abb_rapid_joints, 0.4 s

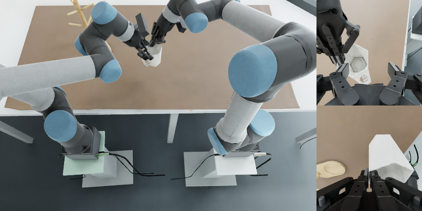R joints -159 -82 105 -116 -58 99, 401 31 242, -15 51 -85, -97 -23 4, 3. L joints -241 -104 126 -143 -97 14, 322 45 283, 14 -50 -85, -97 -23 -3, 72. Camera -298 10 1035, 42 0 -91, -2 -100 0
T_ROB_R: MoveAbsJ [-159.0,-82.2,104.9,-115.5,-58.1,98.9], vmax, fine, tool0;
T_ROB_R: g_MoveTo 3.2;
T_ROB_L: MoveAbsJ [-240.6,-104.0,126.0,-142.5,-96.9,14.4], vmax, fine, tool0;
T_ROB_L: g_MoveTo 72.3;

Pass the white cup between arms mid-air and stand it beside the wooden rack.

T_ROB_R: g_MoveTo 0.2;
T_ROB_L: MoveAbsJ [-241.0,-101.4,126.9,-146.4,-96.2,14.4], vmax, fine, tool0;
T_ROB_L: g_MoveTo 22.8;
